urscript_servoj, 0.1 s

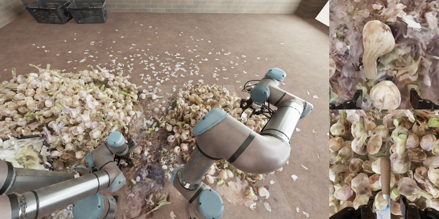R joints 43 -79 89 -99 -90 -12, 479 -595 237, -1 0 -100, 57 82 0, 45. L joints 42 -106 153 -138 -90 -177, 266 173 19, 0 0 -100, -78 -63 0, 80. Camera -67 -54 964, 63 -2 -78, -2 -100 1
servoj([0.7448, -1.3777, 1.5573, -1.7320, -1.5702, -0.2067]) # right
rq_move(125) # right
servoj([0.7292, -1.8512, 2.6772, -2.4058, -1.5720, -3.0810]) # left
rq_move(23) # left

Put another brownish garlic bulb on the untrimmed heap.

rq_move(126) # right
servoj([0.7341, -1.8178, 2.6890, -2.4510, -1.5721, -3.0760]) # left
rq_move(141) # left
